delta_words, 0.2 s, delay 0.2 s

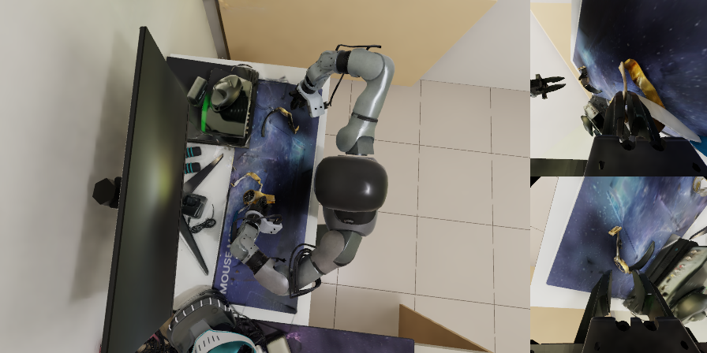R 104 953 420, -26 95 -17, -87 -31 -38, 27. L -10 1010 109, 27 67 69, -50 71 -50, 5. Camera 1058, 0 98 18, 100 0 0

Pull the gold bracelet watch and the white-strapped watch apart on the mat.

R left 2 down 1 near 1 tipaway 0 open 1 L left 1 up 2 away 1 tipaway 1 close 5
